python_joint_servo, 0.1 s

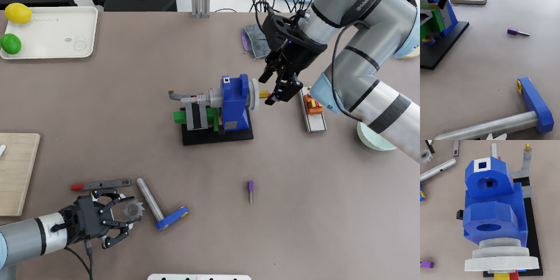R joints 53 -51 77 -73 150 324, 559 -166 177, -24 40 -88, 97 9 -22, 73. L joints -11 -96 -94 -171 -81 -11, 282 173 52, 30 -68 -67, -94 -34 -7, 56. Camera 211 -16 774, 34 -2 -94, 0 -100 1
right.servo_j([0.932, -0.888, 1.352, -1.281, 2.622, 5.652])
right.gripper.move(0.073)
left.servo_j([-0.188, -1.676, -1.643, -2.988, -1.422, -0.196])
left.gripper.move(0.056)

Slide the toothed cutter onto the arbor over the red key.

right.gripper.move(0.072)
left.servo_j([-0.171, -1.579, -1.849, -2.684, -1.331, 0.050])
left.gripper.move(0.016)
